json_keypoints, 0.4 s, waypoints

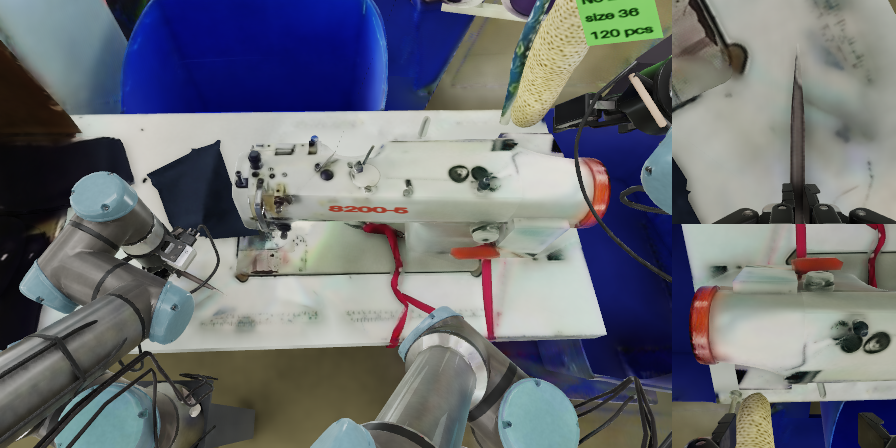R 372 -364 413, 45 1 -89, -1 100 1, 88. L 294 310 45, 0 -1 -100, -89 45 0, 11. Camera 9 -4 851, 43 -2 -90, -1 -100 2
{"right": {"points": [317.7, -365.2, 520.2, 372.0, -417.7, 412.6, 371.4, -310.1, 413.6]}, "left": {"points": [294.6, 310.7, 165.0, 280.4, 317.0, 45.0, 308.0, 303.0, 45.0]}}

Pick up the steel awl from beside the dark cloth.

{"left": {"points": [303.7, 274.5, 350.4, 297.5, 283.0, 230.4, 308.2, 266.1, 230.4]}}
